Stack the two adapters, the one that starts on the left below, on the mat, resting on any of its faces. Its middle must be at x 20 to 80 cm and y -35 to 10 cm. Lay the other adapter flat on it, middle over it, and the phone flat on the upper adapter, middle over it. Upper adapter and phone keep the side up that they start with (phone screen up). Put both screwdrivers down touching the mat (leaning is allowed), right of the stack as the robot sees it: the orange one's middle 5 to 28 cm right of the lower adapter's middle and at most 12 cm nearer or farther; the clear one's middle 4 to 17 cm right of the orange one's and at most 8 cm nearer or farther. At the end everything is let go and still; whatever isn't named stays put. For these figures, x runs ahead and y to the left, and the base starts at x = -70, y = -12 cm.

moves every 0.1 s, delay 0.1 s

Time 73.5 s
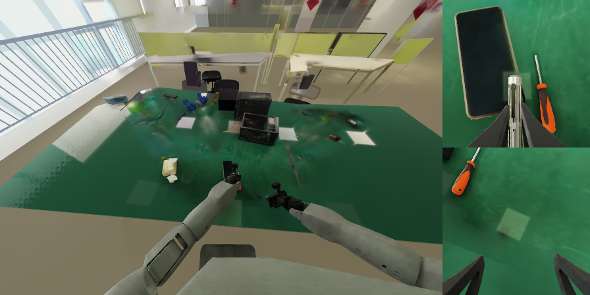C551 R578710314481582554594500533076e649612212 L519715350509582556599500484013e450650234 E500551

L539498503
L539499503501498500490
L538502503
L538505503501499499490
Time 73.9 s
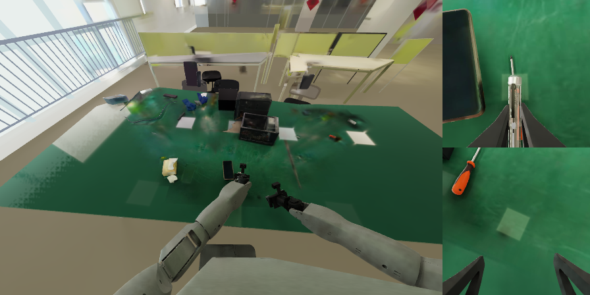C551 R578710314481582554594500533076e649612212 L534716350507582557599500487013e463650236 E500551

L534512502500499499490
L529518503500498500490
L522524503
L518525502
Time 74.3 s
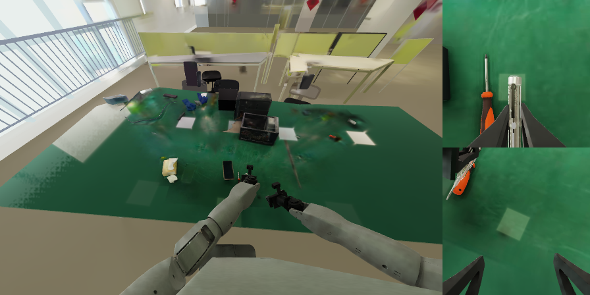C551 R578710314481582554594500533076e649612212 L546722350506582557599500489013e474647240 E500551

L510517502
L504514502
L501514503
L500514503
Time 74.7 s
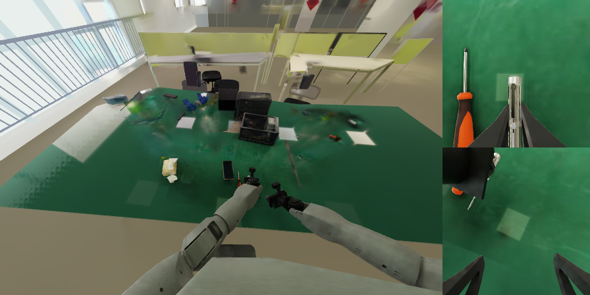C551 R578710314481582554594500533076e649612212 L550730350507582557599499489013e480645243 E500551

L501512502
L503508502
L503503502e499496509
L501502502e497497509
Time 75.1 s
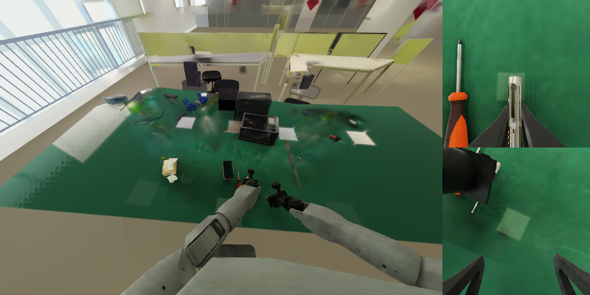C551 R578710314481582554594500533076e649612212 L550736349506583556599500489013e483644245 E500551

L498503505
L496505506
L497505504
L498504502
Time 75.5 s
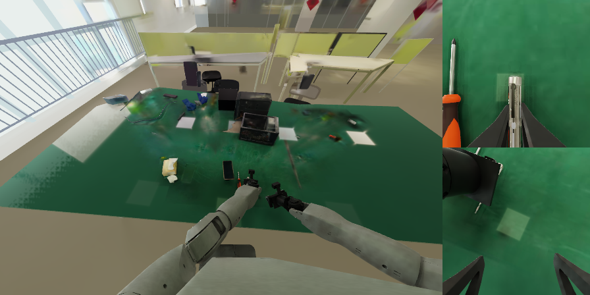C551 R578710314481582554594500533076e649612212 L550738350506582557599500489013e483643247 E500551

L501502502
L501500502e498498507
Le496498506
L499499503
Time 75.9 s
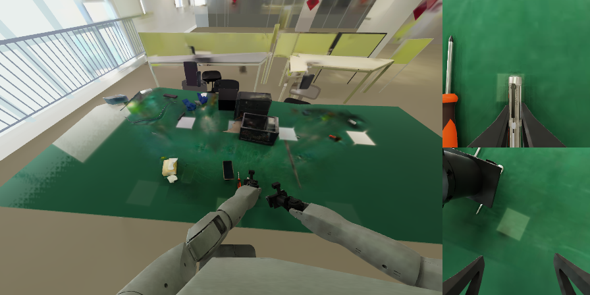C551 R578710314481582554594500533076e649612212 L551738350507582557599500488014e483642248 E500551

L496499504
L496500503
L497499503
L498499502
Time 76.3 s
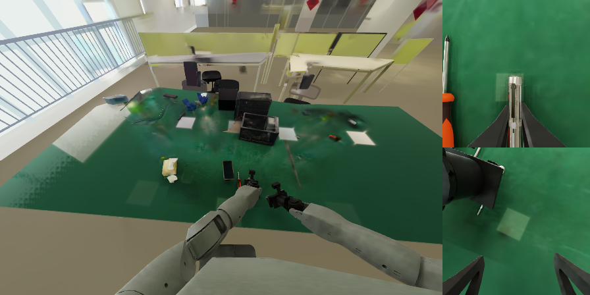C551 R578710314481582554594500533076e649612212 L551738350507582557599500488014e483642249 E500551

L499499501
L499500501
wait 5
L500500500500499500521
L500500500500499500521
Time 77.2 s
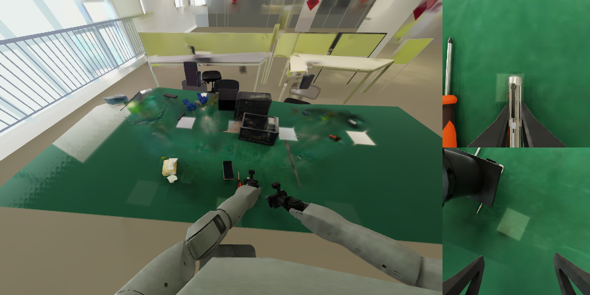C551 R578710314481582554594500533076e649612212 L551738350507582557599500489014e483642249 E500551

L500500499500500500518
hold
hold
hold
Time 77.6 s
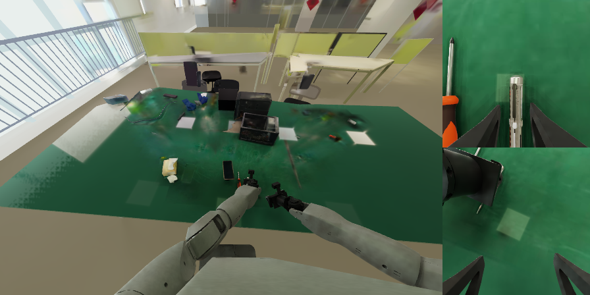C551 R578710314481582554594500533076e649612212 L550738351506582557599500489033e482642249 E500551

hold
L500487499500500500505
L500474500500500500505
L499466500
L495469498
L490473494
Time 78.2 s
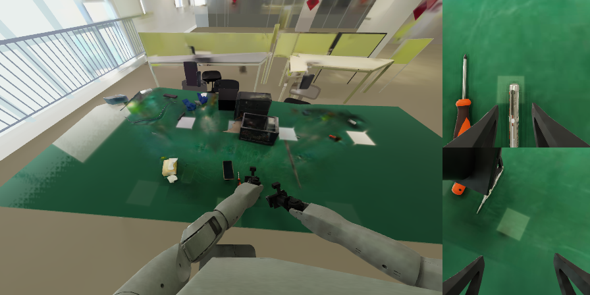C551 R578710314481582554594500533076e649612212 L551727352506581558599500489037e477644247 E500551

L489473493
L483476490
L480478489
L478484488
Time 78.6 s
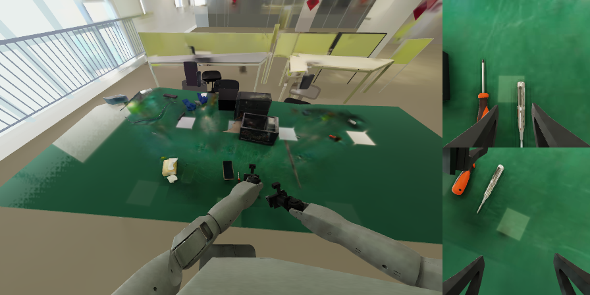C551 R578710314481582554594500533076e649612212 L547715349506581558599500489037e469647242 E500551

L478491488
L481495489e491507478
L487499492e500506481
L491502491
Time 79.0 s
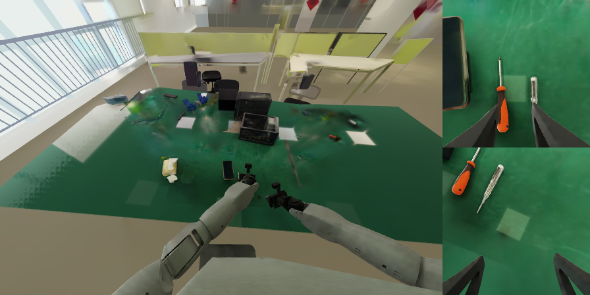C551 R578710314481582554594500533076e649612212 L538710347505581559600501490037e463650237 E500551

L499502488
L495499492
L492500495
L490502494e500503487
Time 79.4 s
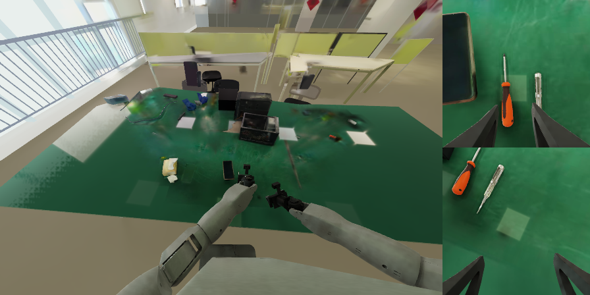C551 R578710314481582554594500533076e649612212 L536710345506581558599500490037e462651233 E500551

L492502494e503503485
L493502492
L500501492
L501500496
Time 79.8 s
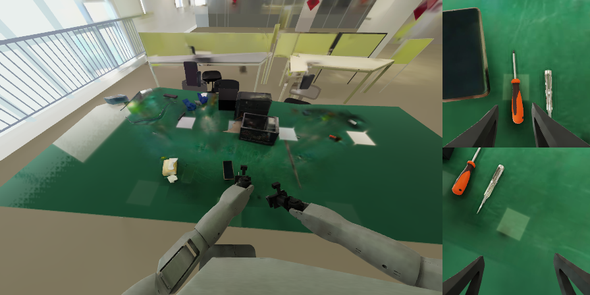C551 R578710314481582554594500533076e649612212 L532710344505581558600501490037e461652229 E500551

L501501498
L501500498
L501500498
hold
hold
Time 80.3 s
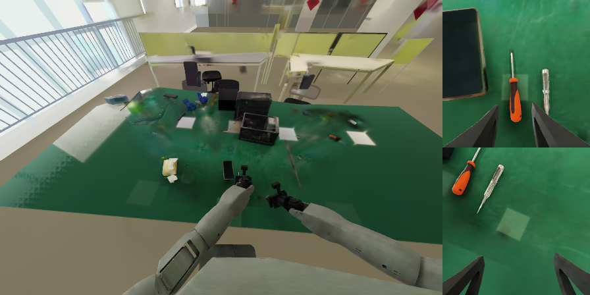C551 R578710314481582554594500533076e649612212 L532710343506581558599500490037e461652229 E500551

hold
hold
hold
hold
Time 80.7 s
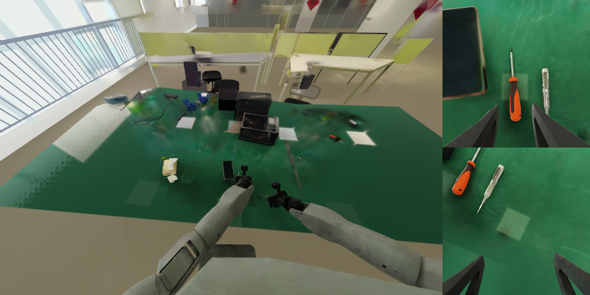C551 R578710314481582554594500533076e649612212 L532710343506581558599500490037e461652228 E500551

hold
hold
hold
hold
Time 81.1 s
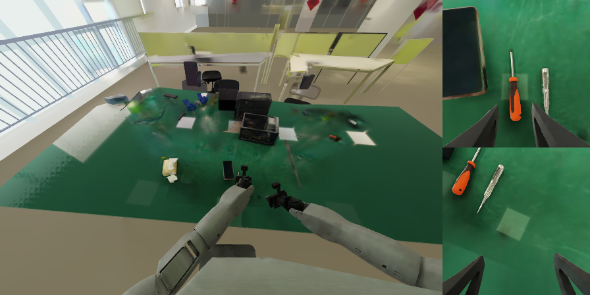C551 R578710314481582554594500533076e649612212 L532710343506581558599500490037e461652228 E500551

hold
hold
hold
hold
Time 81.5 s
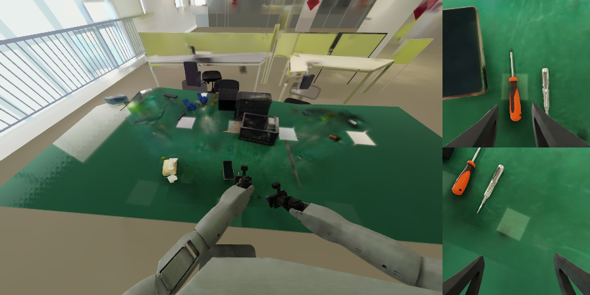C551 R578710314481582554594500533076e649612212 L532710343506581558599500490037e461652228 E500551

done
